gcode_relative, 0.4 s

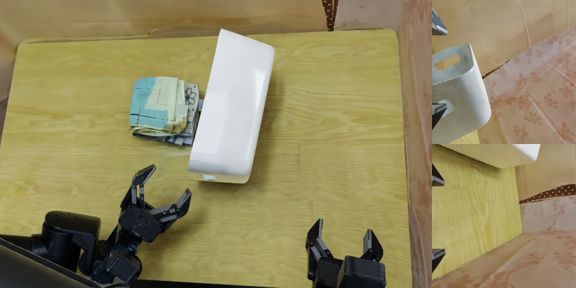R 249 -229 198, 81 13 -58, 15 -99 -1, 72. L 226 91 163, 94 -32 15, -21 -83 -51, 79. Camera 202 -126 871, 16 22 -96, 37 -92 -15

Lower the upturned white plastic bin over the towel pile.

T1 G91 G1 X0.0 Y0.0 Z0.0 A0.0 B0.0 C0.0 S71.9
T2 G91 G1 X6.5 Y-68.2 Z-35.0 A-12.2 B17.3 C19.9 S79.5
